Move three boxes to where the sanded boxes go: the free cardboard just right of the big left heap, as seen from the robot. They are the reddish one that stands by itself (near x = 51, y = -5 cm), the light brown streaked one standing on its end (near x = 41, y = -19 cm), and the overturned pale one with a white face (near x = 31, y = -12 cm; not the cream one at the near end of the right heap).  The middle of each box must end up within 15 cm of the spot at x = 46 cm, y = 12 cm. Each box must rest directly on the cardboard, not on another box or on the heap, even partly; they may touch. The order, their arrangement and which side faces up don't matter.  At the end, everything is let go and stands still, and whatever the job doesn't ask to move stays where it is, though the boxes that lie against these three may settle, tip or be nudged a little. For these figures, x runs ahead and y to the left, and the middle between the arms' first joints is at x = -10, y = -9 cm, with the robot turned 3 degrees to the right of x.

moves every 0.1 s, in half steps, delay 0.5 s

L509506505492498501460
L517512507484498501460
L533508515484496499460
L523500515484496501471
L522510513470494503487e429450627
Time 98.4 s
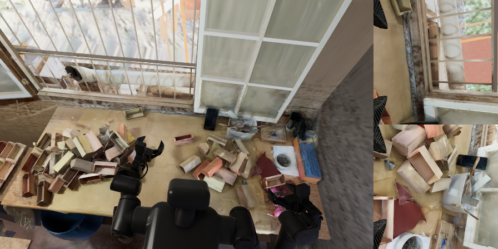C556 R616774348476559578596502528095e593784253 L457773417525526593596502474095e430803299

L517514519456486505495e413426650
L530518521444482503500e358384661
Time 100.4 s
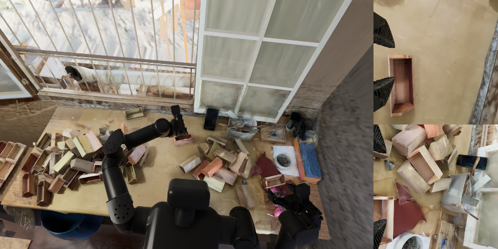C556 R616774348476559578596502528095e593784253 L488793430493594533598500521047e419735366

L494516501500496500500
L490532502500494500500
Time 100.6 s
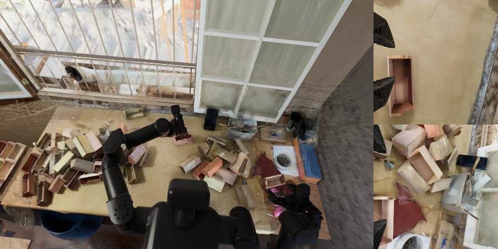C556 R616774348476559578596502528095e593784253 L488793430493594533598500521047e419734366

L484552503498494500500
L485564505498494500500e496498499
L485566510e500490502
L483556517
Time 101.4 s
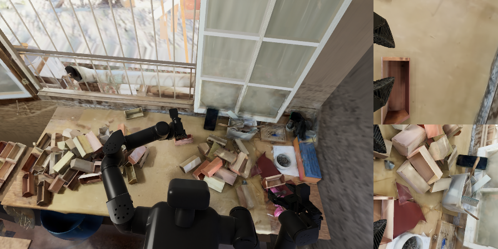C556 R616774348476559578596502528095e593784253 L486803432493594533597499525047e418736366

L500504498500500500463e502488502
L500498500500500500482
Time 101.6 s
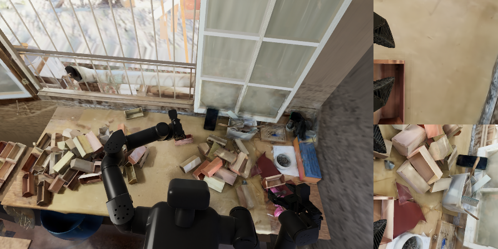C556 R616774348476559578596502528095e593784253 L484807434492594533597499526047e418735366

L500500500500500500495
L500500502500500500495
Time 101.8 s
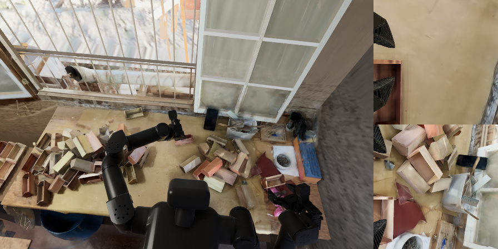C556 R616774348476559578596502528095e593784253 L484810434491594533597500526042e419736366

L500500502500500500495
L494480501
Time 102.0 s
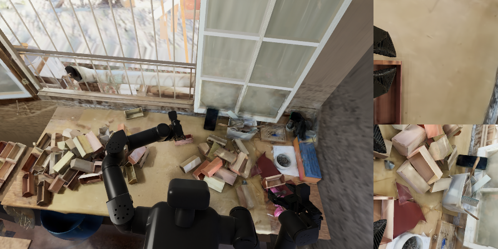C556 R616774348476559578596502528095e593784253 L484811434491594533597500526012e419736366

L490460500
L472444503
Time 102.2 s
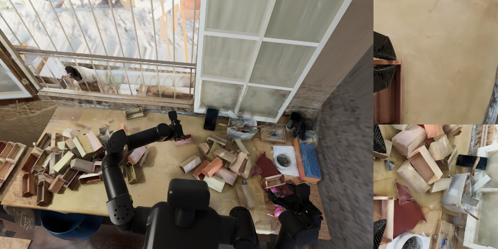C556 R616774348476559578596502528095e593784253 L484811434491594533597500526006e419735366

L462440502
L472462503e479468493
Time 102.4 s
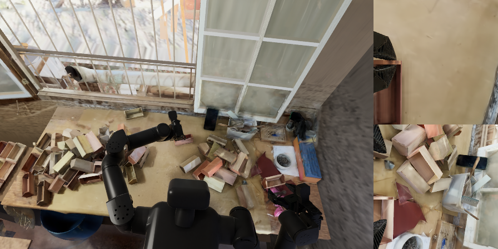C556 R616774348476559578596502528095e593784253 L484811434491594533597500526006e419735366

L494484503e494478499
hold
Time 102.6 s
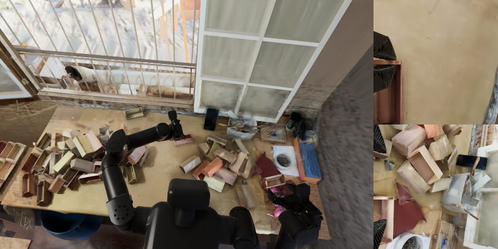C556 R616774348476559578596502528095e593784253 L483809434491594533597500526006e418734366

hold
hold
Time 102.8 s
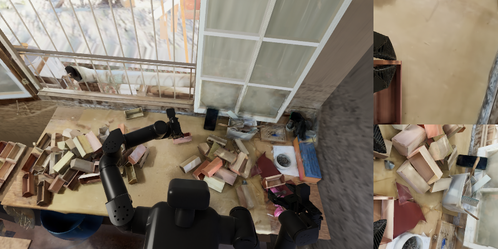C556 R616774348476559578596502528095e593784253 L480804434491594533597500526006e416732365

hold
L480500503500508500495
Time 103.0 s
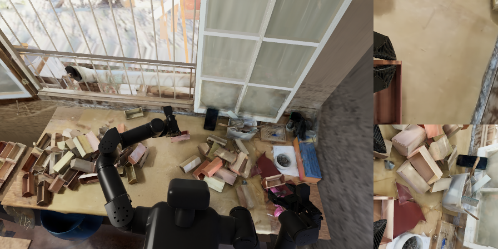C556 R616774348476559578596502528095e593784253 L477800434491594533597500526007e414729365

L457500509500516500495
L422498517500522502495
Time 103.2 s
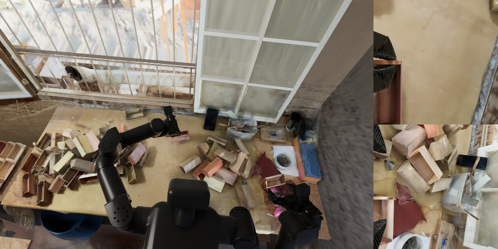C556 R616774348476559578596502528095e593784253 L477800434491594533597500526007e413728365

L404498522500528500495
L388498524500532500495
L381496526500534502495
L384500525500532502495
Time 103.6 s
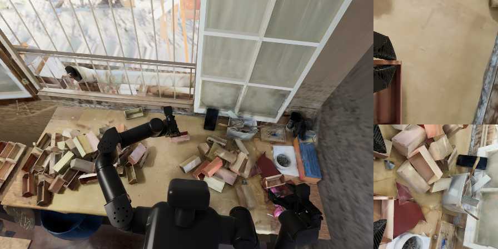C556 R616774348476559578596502528095e593784253 L476801434493594533598500521007e412728364

L392504524500528500495
L418518517500522500495
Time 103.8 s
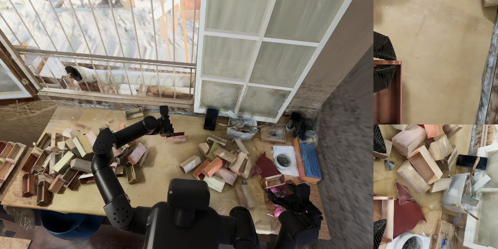C556 R616774348476559578596502528095e593784253 L468801436497594534599500510007e407727362

L439530512502514500495
L468538503500508500495
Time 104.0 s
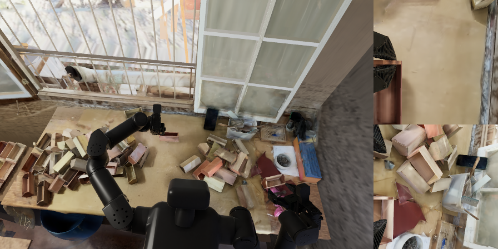C556 R616774348476559578596502528095e593784253 L458801438502594534600499496007e403725359

L481544497
L495534497
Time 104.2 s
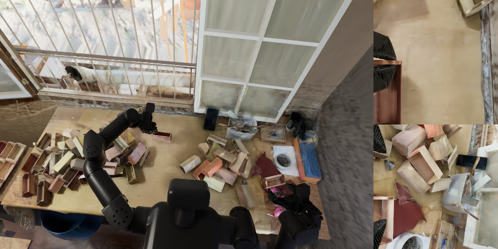C556 R616774348476559578596502528095e593784253 L447802440506594533599500483007e400724357

L497526496
L498514498500500500529e500516500
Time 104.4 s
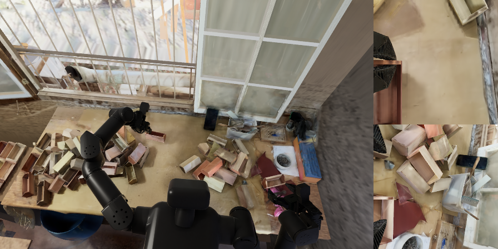C556 R616774348476559578596502528095e593784253 L439803442508594534597500476007e399724356

L498510498498502500529e500514500
L500506498498500500523
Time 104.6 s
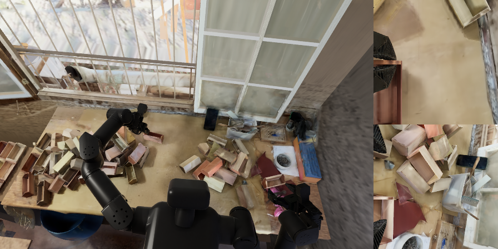C556 R616774348476559578596502528095e593784253 L436807443509594534596500474007e398725356

L498504498500500500509
L500504498
